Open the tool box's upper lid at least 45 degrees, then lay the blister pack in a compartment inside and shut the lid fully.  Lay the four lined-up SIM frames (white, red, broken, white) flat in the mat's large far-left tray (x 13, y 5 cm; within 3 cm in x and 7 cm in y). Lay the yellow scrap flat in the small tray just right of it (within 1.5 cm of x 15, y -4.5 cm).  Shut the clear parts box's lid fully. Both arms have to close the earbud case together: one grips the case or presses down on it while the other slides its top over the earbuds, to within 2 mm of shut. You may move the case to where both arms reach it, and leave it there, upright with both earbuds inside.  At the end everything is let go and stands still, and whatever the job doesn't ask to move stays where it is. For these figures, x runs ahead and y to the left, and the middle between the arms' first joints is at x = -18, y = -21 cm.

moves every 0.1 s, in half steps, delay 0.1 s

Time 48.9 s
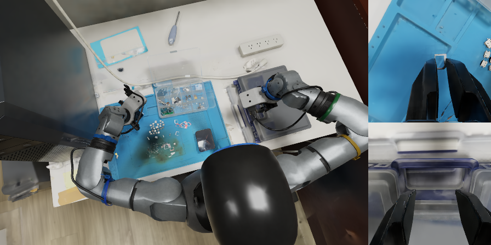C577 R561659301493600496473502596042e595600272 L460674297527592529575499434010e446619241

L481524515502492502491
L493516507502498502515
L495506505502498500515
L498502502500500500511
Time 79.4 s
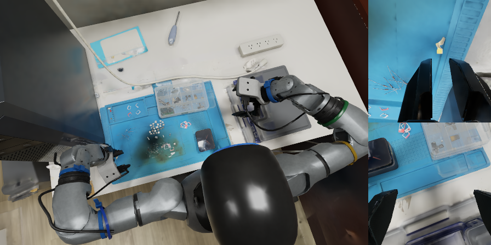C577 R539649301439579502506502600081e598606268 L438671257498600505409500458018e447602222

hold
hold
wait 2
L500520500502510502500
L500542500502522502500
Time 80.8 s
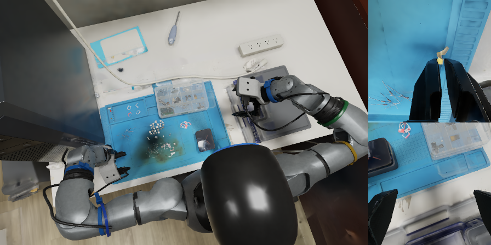C577 R539649301439579502506502600081e598606268 L437677257498600505406500467007e447603224

L507510497498502498494
L507486497
L507464497
L505466497
L505484497
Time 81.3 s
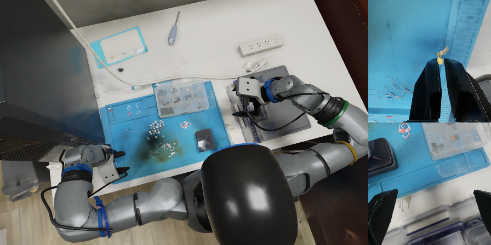C577 R539649301439579502506502600081e598606268 L438674257499600506406501467007e447603223

L504498499
hold
hold
L512500522500478500494
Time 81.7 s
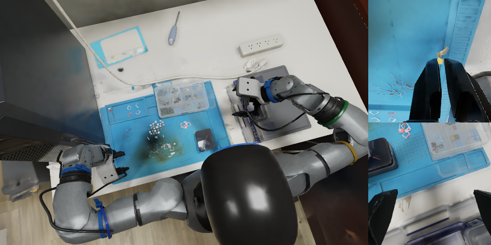C577 R539649301439579502506502600081e598606268 L438673257499600505405501467007e447603223

L525500545500456500494
L540498574502430498494
L546496587502416498494
L549496592501408496494
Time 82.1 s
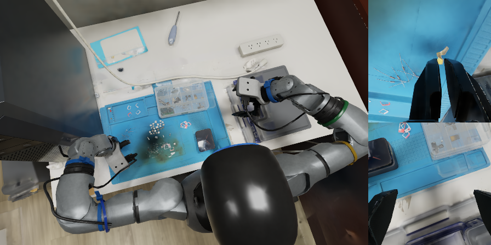C577 R539649301439579502506502600081e598606268 L441673263496600504414499449007e446604227

L548496587501406496494
L546496587500406498494
L543496589500404500494
L541494590500404500494
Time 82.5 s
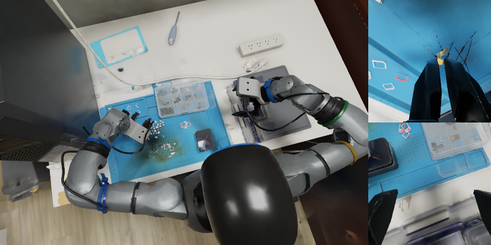C577 R539649301439579502506502600081e598606268 L451673280494600502452499413007e445609238

L537492590502404500494e535538591
L535490591502404502494e549536594
L535488593504404501494
L521490577504418503494
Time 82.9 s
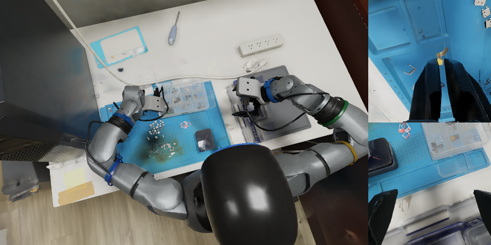C577 R539649301439579502506502600081e598606268 L462675298493600496509497400007e453617257

L510496559504434503494
L502508535504462503494
L500518522504482503494
L500514510504494503514
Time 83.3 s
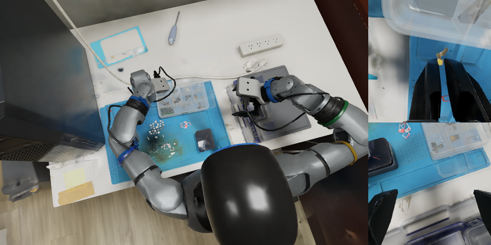C577 R539649301439579502506502600081e598606268 L465676307494600494542497409007e462620268

L501500508504498503509
L499496506504500503505
L497494506
L497494506
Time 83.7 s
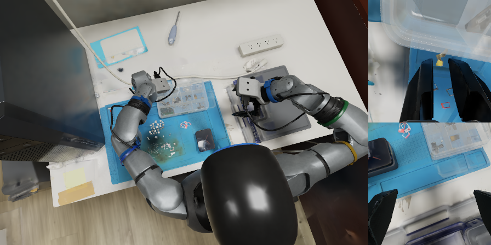C577 R539649301439579502506502600081e598606268 L465678308494600494544497410016e464621268

L497496506
L497496506
L497496506
L497496504
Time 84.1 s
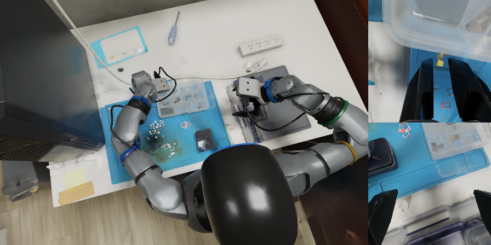C577 R539649301439579502506502600081e598606268 L465678308494600495544498410016e464621268

L499496504
hold
hold
hold
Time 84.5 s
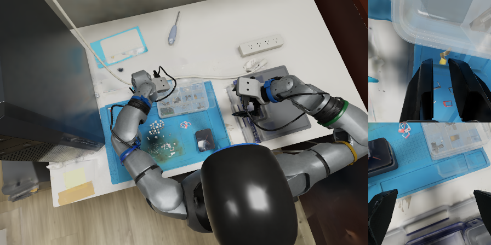C577 R539649301439579502506502600081e598606268 L465677309493600496544499410016e464621268

hold
L497478493503498496540
L492454488505494493540
L482454473522472479540
L485468459535456463536
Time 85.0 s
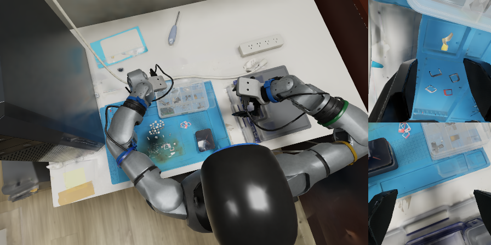C577 R539649301439579502506502600081e598606268 L462672307494600499548502412053e460619264

L490470454546446455522
L497462459551444452509
L494454464555444451500
L491446470559442451500
